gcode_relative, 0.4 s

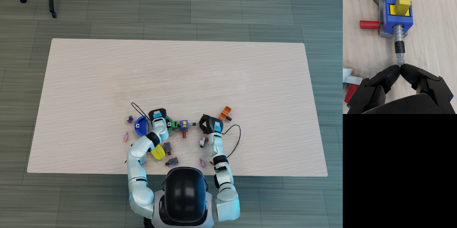R 370 -100 39, 22 51 -83, 96 1 26, 0, tips -9 80 122, -7 86 120, -47 42 56. L 359 86 57, -23 -26 -94, 97 2 -25, 0, tips 8 78 122, 8 84 125, 46 40 54. Camera 59 57 1200, 30 0 -95, 3 -100 1

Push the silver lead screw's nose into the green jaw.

T2 G91 G1 X0.3 Y-6.3 Z0.4 A0.0 B0.0 C-0.1 S0.0
